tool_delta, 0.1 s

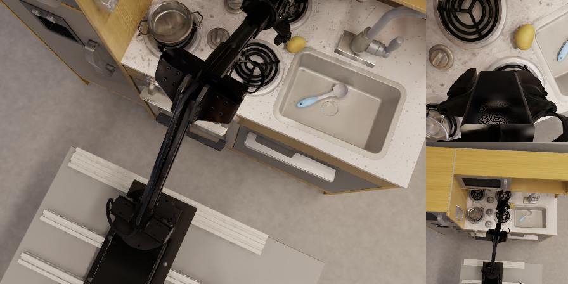R 118 739 363, 7 99 13, 60 6 -80, 55. Camera 832, 0 99 17, 100 0 0

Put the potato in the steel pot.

R519528517501500507501
